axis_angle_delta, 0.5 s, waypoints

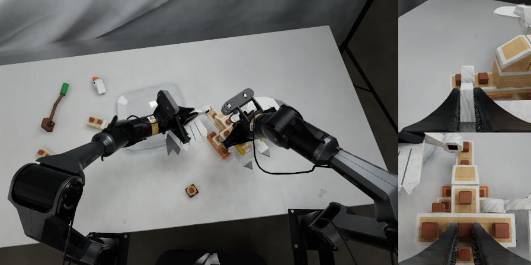R 271 -117 176, 42 25 -88, 48 -88 -2, 13. L 354 5 135, 38 -81 -45, -90 -43 -1, 11. Camera -20 -13 840, 40 1 -92, -11 -99 -6

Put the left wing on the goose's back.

right position: 0.5 -0.6 -0.1; rotation: 0.12 -0.95 -0.27 1.5; gripper: 0.0
left position: -4.3 -0.9 0.2; rotation: 0.04 0.52 0.85 1.6; gripper: 0.0
